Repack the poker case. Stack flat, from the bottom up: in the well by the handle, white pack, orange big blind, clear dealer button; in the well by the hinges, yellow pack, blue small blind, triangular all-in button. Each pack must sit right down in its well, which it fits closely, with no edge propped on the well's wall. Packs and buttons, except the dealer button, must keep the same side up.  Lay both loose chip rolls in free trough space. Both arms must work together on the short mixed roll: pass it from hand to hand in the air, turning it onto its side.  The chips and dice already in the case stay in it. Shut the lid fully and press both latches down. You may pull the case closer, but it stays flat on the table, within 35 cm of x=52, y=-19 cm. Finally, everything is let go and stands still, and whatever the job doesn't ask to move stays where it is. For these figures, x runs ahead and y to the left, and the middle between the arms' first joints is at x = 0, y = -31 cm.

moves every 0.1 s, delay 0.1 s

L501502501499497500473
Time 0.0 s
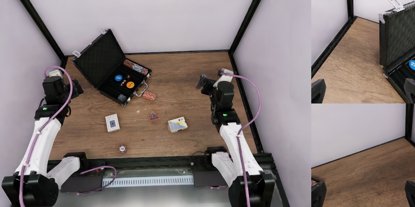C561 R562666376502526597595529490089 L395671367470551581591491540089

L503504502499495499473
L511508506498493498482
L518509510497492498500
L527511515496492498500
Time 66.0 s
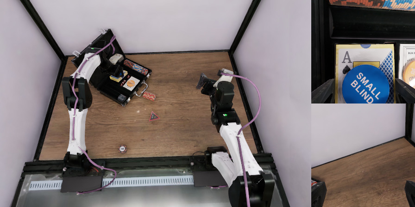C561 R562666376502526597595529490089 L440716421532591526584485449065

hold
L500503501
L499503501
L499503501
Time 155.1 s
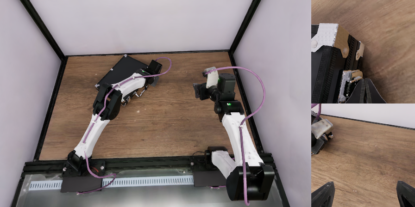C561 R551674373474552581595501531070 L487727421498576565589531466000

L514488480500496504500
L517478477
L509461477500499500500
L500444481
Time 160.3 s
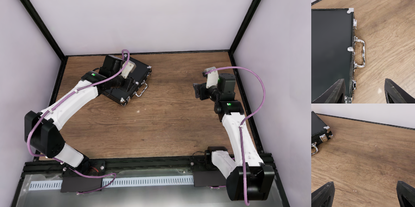C561 R551674373474552581595501531070 L467679379536575556584500446049

L500498500501500500507
hold
hold
hold
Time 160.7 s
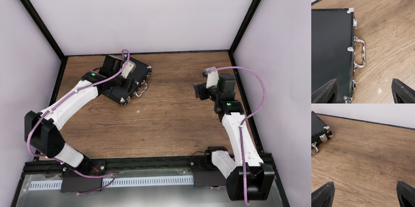C561 R551674373474552581595501531070 L467679379536575556584500446060

hold
hold
hold
hold
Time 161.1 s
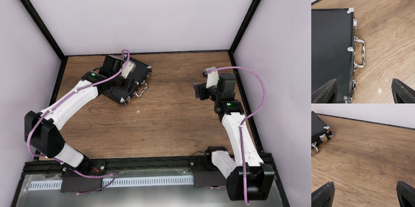C561 R551674373474552581595501531070 L467679379536575556584500446060

hold
hold
hold
hold
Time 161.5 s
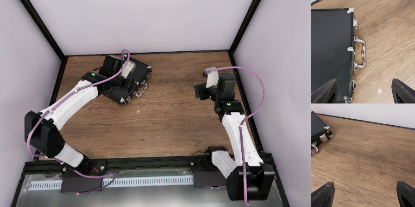C561 R551674373474552581595501531070 L467679379536575556584500446060

hold
hold
hold
hold
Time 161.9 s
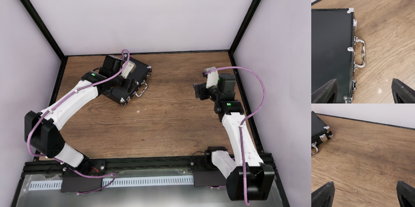C561 R551674373474552581595501531070 L467679379536575556584500446060

done
